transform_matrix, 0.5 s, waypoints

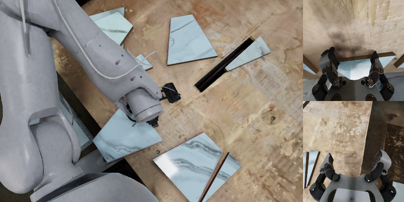R 453 -343 164, 78 21 -59, 28 -96 2, 121. L 256 232 9, 9 -1 -100, -13 -99 -1, 99. Camera 180 129 753, 14 18 -97, 82 -57 2
right matrix: 0.567 0.279 0.775 0.453 0.180 -0.960 0.214 -0.343 0.804 0.018 -0.595 0.164; gripper: 0.121
left matrix: 0.987 -0.133 0.091 0.256 -0.133 -0.991 -0.006 0.232 0.091 -0.006 -0.996 0.009; gripper: 0.099

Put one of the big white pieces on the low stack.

left matrix: 0.977 -0.202 0.069 0.257 -0.197 -0.978 -0.075 0.240 0.083 0.059 -0.995 0.034; gripper: 0.098
